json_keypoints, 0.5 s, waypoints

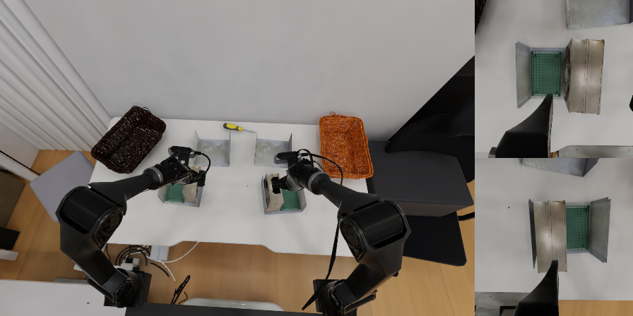R 328 -196 186, 20 -7 -98, 13 -99 10, 89. L 345 176 180, 29 6 -96, -5 -100 -8, 89. Camera 0 -25 1021, 46 2 -89, 5 -100 0
{"right": {"points": [304.5, -187.7, 303.9, 320.9, -142.2, 181.2, 335.1, -250.1, 191.8]}, "left": {"points": [311.0, 169.4, 294.9, 342.5, 122.2, 175.9, 348.3, 230.7, 184.4]}}

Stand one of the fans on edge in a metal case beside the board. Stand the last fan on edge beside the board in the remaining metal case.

{"right": {"points": [299.4, -198.6, 311.7, 314.4, -152.6, 189.0, 328.4, -260.8, 199.1]}, "left": {"points": [303.2, 169.0, 307.4, 334.0, 121.9, 188.0, 340.2, 231.2, 197.0]}}
